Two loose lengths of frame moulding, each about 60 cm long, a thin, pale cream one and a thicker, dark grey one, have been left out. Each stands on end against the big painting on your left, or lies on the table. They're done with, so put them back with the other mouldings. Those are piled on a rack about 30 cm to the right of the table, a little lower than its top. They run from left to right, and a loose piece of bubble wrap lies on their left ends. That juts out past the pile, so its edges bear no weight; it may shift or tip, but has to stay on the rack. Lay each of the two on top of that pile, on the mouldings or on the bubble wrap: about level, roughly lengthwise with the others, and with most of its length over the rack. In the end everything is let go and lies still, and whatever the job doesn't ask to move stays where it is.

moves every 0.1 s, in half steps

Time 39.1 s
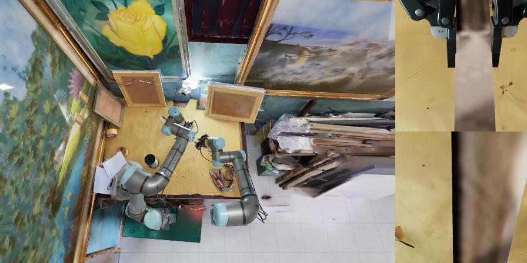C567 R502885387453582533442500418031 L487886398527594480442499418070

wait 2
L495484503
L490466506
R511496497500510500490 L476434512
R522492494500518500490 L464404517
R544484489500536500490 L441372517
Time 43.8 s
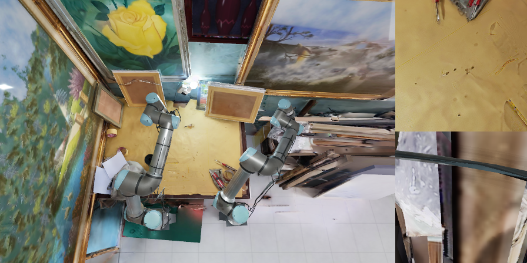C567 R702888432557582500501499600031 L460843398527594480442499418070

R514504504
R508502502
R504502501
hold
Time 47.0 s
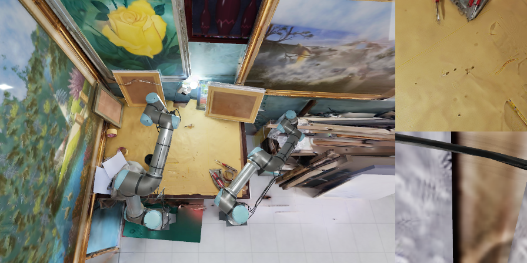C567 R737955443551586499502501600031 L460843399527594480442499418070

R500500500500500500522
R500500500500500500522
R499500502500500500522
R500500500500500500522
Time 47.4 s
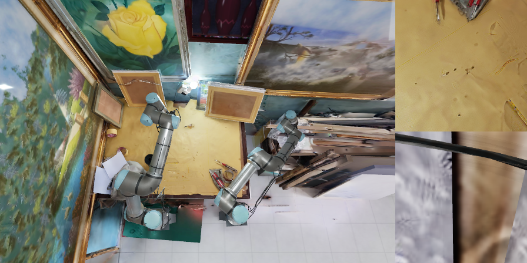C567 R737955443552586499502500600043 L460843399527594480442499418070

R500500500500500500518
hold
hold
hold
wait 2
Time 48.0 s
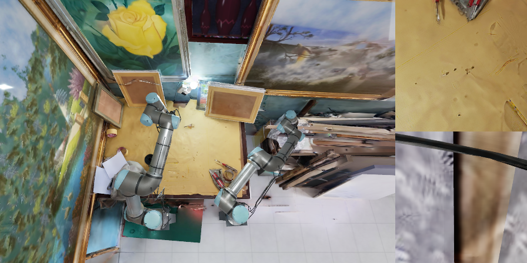C567 R737955443552586499502500600053 L460843399527594480442499418070

hold
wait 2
R491484502
R481468501
R465436501
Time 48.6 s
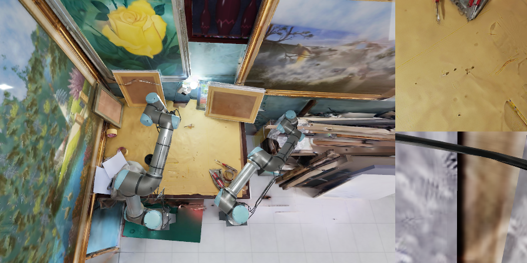C567 R737955442551586498502501600053 L460843399527594480442499418070

R448408502
R431376494
R421350487
R414330475
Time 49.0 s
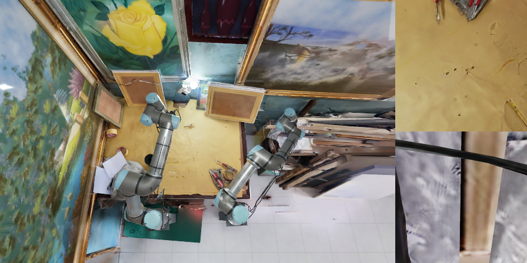C567 R729942442551586498502501600053 L460843399527594480442499418070

R410318463
R411312455501500502500
R410310449
R411312447
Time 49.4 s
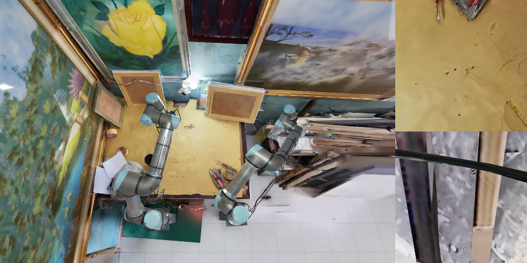C567 R719920437551586499502501600053 L460843399527594480442499418070

R411314445
R419328449
R426344453
R440374463
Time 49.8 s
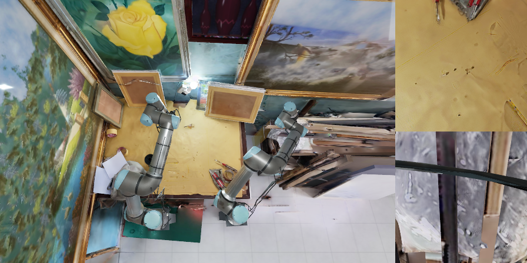C567 R710899431550586499502500600053 L460843399527594480442499418070

R452400470
R468432481
R480456488
R489474495
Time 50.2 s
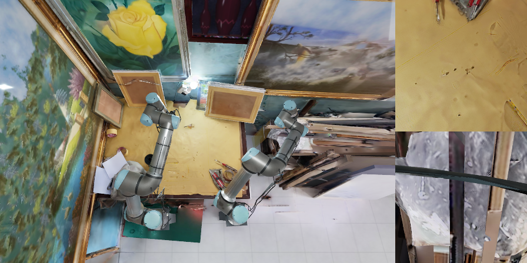C567 R705891428550586499502500600053 L460843399527594480442499418070

R492486498
R496492499
R496494499
R498494499
R498496499
R498496499
R498496501
R498496501
R499494502
R499494502
R499494502
R499494502
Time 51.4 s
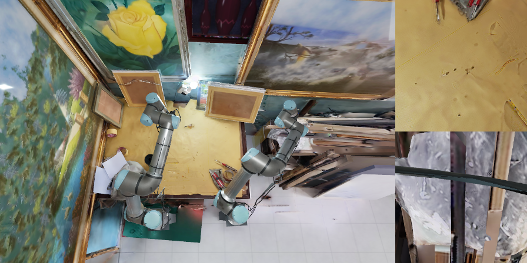C567 R705889428550586499502500600053 L460843399527594480442499418070

R498496501
hold
hold
hold
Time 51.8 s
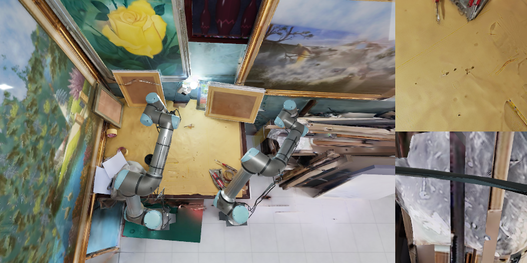C567 R705889428550586499502500600053 L460843399527594480442499418070

hold
hold
hold
hold
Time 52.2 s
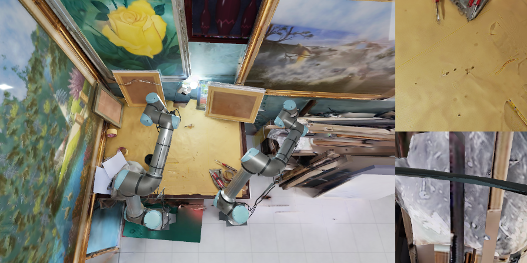C567 R704889428550586499502500600053 L460843399527594480442499418070

hold
hold
hold
hold
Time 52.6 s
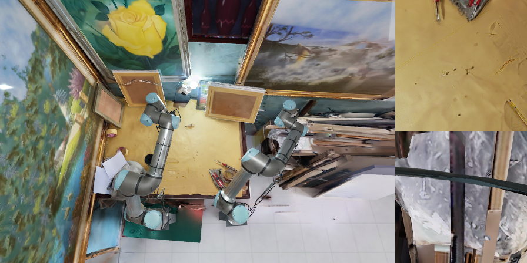C567 R704889428550586499502500600053 L460843399527594480442499418070

done
